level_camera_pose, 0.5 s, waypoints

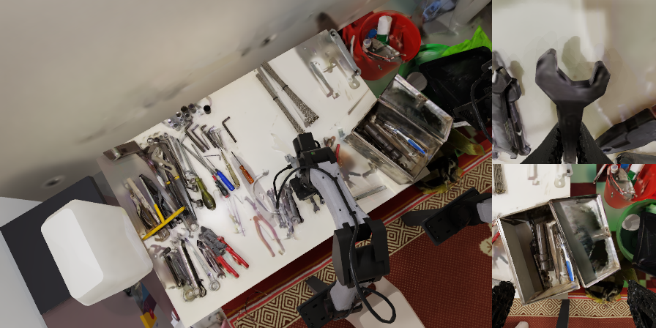R 535 726 289, -24 90 36, 84 1 53, 94. L 190 1007 108, 9 98 -19, 89 0 45, 13. Camera 1032, 0 98 19, 100 0 0
R634682322476590536584501553094 L548752277509598481589500545013

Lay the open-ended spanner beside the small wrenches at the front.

R634681322476590536585501553094 L548754276510597480589501545000
